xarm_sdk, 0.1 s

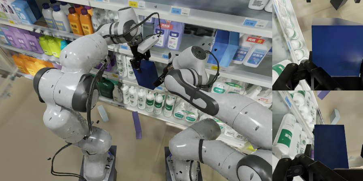R 340 -104 780, 31 39 -87, -78 62 0, 89. L 413 -20 801, -21 -27 -94, -78 63 0, 68. Camera -319 -20 1559, 60 4 -80, 3 -100 -3
right.set_servo_cartesian([340.3, -104.2, 780.4, -179.8, 30.0, -128.3])
right.set_gripper_position(850)
left.set_servo_cartesian([412.7, -19.7, 801.2, 180.0, -20.0, -128.8])
left.set_gripper_position(655)

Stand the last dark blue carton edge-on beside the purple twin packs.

right.set_servo_cartesian([346.3, -100.0, 786.4, -180.1, 29.9, -129.1])
left.set_servo_cartesian([412.6, -19.7, 801.2, 180.1, -20.0, -128.8])
left.set_gripper_position(273)
